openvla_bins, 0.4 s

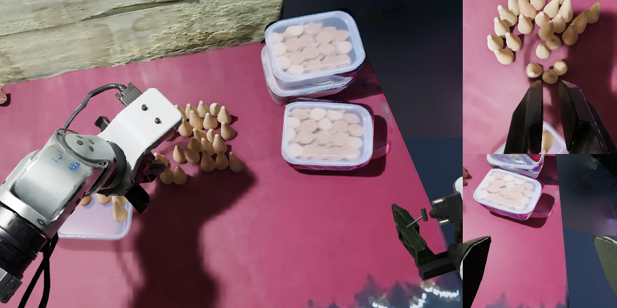R 213 48 629, -21 -50 84, 96 -25 9, 82. L -91 12 731, 36 1 93, 68 68 -27, 13. Camera 746, 0 -37 -93

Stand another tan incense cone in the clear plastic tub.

128 128 128 128 128 128 255 133 129 141 128 128 128 39
